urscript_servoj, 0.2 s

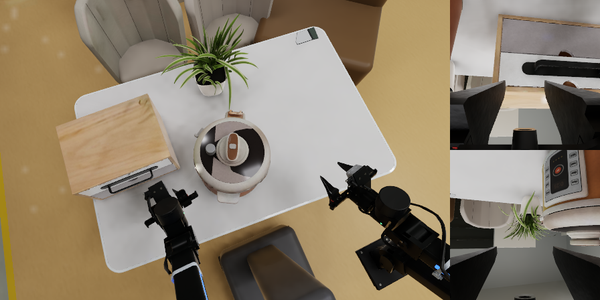R joints 10 43 14 6 -1 -3, 286 -206 304, 87 20 -44, -22 97 0, 70. L joints 1 98 48 4 -3 -6, 426 284 235, 68 10 -72, -13 99 1, 43. Camera 271 151 1064, 26 -11 -96, -39 -92 0
servoj([0.1777, 0.7544, 0.2360, 0.1119, -0.0094, -0.0601]) # right
rq_move(41) # right
servoj([0.0092, 1.7128, 0.8427, 0.0631, -0.0543, -0.1029]) # left
rq_move(123) # left

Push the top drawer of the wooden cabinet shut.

rq_move(38) # right
servoj([0.0195, 1.6243, 0.8047, 0.0295, -0.0364, -0.0945]) # left
rq_move(102) # left
